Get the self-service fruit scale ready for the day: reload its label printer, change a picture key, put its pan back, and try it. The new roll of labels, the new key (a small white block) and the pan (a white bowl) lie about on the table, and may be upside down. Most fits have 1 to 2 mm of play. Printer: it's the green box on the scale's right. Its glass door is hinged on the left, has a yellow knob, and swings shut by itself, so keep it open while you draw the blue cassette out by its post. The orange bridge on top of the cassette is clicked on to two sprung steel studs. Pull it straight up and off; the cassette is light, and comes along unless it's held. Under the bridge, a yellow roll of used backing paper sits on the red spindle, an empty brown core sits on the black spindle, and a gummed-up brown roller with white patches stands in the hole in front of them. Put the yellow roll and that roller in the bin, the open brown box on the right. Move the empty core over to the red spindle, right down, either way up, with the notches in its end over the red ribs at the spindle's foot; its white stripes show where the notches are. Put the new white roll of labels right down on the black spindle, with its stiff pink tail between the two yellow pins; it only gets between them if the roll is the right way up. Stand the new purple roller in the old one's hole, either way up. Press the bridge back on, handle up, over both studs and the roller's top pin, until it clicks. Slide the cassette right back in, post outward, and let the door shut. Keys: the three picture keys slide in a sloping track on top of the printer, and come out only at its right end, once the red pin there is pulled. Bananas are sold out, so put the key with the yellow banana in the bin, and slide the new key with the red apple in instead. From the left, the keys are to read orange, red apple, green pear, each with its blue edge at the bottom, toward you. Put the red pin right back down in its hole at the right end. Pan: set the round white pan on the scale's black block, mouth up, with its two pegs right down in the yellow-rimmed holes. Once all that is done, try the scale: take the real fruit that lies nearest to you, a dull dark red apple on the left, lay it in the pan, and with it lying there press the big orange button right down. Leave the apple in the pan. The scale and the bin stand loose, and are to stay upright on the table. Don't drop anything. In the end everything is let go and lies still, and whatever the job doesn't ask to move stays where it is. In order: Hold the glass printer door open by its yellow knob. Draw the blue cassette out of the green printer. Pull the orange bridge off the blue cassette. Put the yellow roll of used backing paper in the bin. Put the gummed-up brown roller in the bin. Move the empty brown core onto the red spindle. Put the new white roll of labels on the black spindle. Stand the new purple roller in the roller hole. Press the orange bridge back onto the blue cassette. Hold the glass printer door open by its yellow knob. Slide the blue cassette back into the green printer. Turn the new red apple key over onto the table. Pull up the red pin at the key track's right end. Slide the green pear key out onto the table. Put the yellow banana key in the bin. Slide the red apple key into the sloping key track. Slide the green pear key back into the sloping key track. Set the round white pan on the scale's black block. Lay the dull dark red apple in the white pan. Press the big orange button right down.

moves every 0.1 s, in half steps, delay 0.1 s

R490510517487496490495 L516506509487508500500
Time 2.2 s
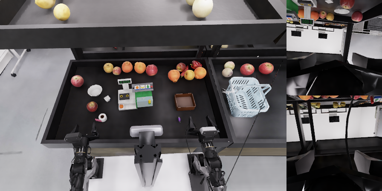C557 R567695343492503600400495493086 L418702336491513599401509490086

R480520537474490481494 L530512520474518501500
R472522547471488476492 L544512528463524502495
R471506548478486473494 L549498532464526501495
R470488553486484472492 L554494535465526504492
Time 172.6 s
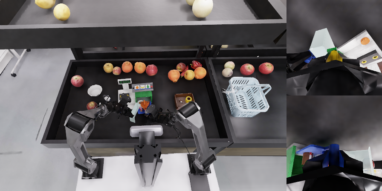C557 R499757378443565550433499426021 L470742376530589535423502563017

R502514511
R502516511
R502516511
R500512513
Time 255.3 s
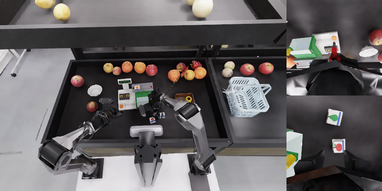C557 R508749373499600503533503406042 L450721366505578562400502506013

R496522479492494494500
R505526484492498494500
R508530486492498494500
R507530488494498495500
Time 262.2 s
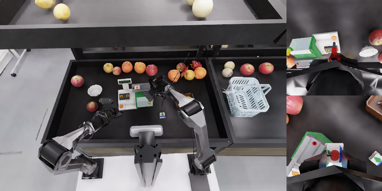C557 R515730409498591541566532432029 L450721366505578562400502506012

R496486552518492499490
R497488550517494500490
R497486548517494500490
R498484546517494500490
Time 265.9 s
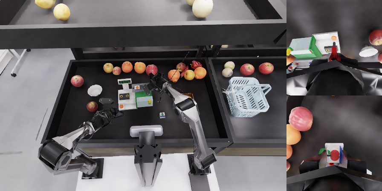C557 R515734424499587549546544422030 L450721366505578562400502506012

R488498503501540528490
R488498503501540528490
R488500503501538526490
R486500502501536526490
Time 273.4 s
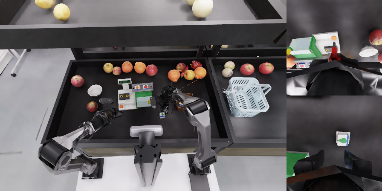C557 R525749385489599505512507401043 L450721366505578562400502506012

R508552469482502501500
R508552469482502501500
R507552468480502500500
R506548469482502501500
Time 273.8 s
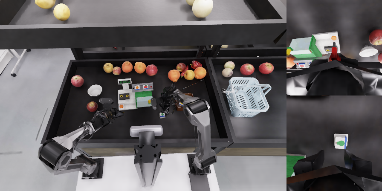C557 R526752384489599504513505401043 L450721366505578562400502506012

R503544472483502500500
R503540472484502501500
R502538474484504501500
R502538474484504501500
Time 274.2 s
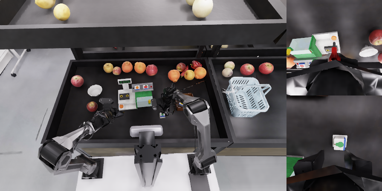C557 R526753383489599503513505401043 L450721366505578562400502506012

R502536474483504500500
R502530477486502499500
R502518487492500501500
R502506491
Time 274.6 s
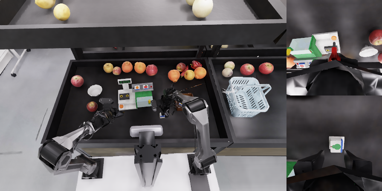C557 R526757381488599499511500401043 L450721366505578562400502506012

R502502494
R501500496
R501500496
R501500496
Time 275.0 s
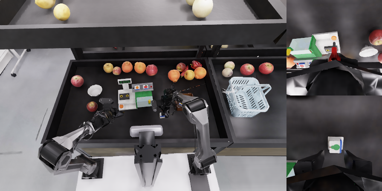C557 R526757381488599498511499401043 L450721366505578562400502506012

hold
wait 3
R500514500
R500526500
R500530500
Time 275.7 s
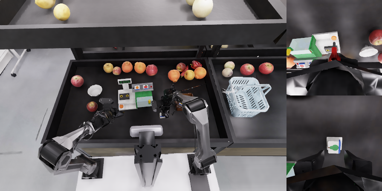C557 R527758380488599496512498401043 L450721366505578562400502506012

R499522504
R497518508
R497516510
R498518509
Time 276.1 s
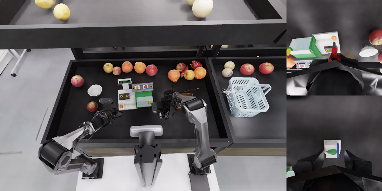C557 R527762380489599495512497401043 L450721366505578562400502506012

R498518506
R498518506
R497516508
R498510509
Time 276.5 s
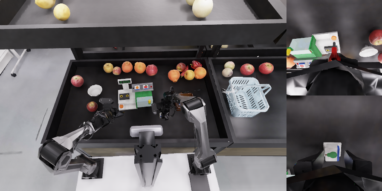C557 R527765379489599495512497401043 L450721366505578562400502506012

R498504509
R497500508
R497500508
R498500509
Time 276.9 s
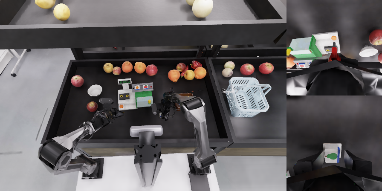C557 R527765380488599496512497401043 L450721366505578562400502506012

R498500506
R499500504
hold
hold
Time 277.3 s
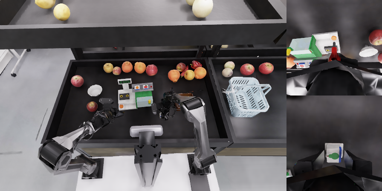C557 R527766380488599497512498401043 L450721366505578562400502506012

hold
R500500500498500499460
R500500500498500499460
R500500500500502500471
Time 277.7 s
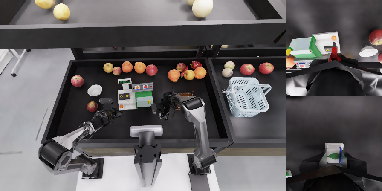C557 R527766380488599497512498401029 L450721366505578562400502506012

R500500500500500500471
R500500500500500500471
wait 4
R503462500
R508426499
R505396514507494498490
R500378533514486495490
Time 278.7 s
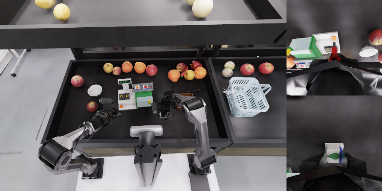C557 R527761380488599496512497401029 L450721366505578562400502506012

R491386556524476495490
R484398565528468493490
R479410572532462491490
R476414572533460492490
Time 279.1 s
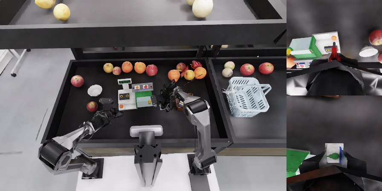C557 R525745389490599506523508403029 L450721366505578562400502506012

R475420574535458494490
R475426576536458492490
R476434579536458492490
R474444578534460491490
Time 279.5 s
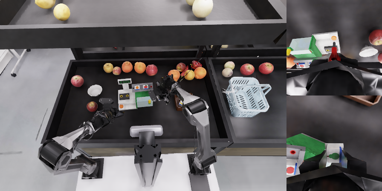C557 R521734402490597521546523415029 L450721366505578562400502506012

R482460557525472494490
R482464554526474495490
R482464554526474495490
R480462557528474496490
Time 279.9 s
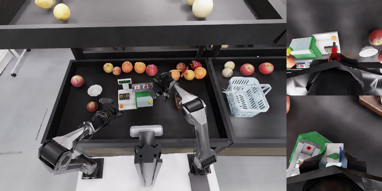C557 R519732409490596528559528425029 L450721366505578562400502506012

R483462550526480499490
R485470544524486501490
R487476540522490501490
R487480540519490502490
